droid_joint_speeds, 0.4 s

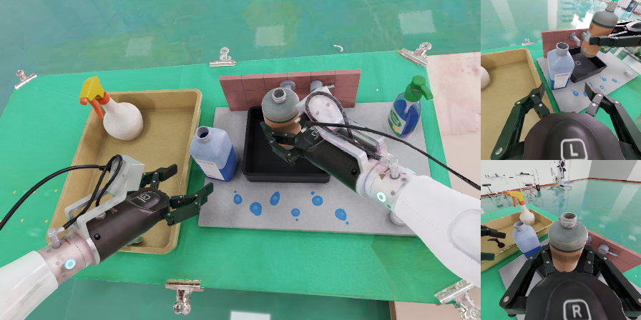R joints 43 -65 -57 74 7 -2 -68, 503 67 161, 67 65 -35, 70 -72 0, 66. L joints -13 34 41 -80 -21 21 61, 388 229 120, 73 -44 -53, -44 -89 14, 93. Camera 142 -2 700, 43 22 -88, 11 -98 -19

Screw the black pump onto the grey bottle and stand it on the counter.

[0.00, 0.00, 0.00, 0.00, 0.00, 0.00, 0.00, 0.74, -1.79, -0.40, 1.76, 0.48, 0.95, 0.48, -1.69, 0.04]
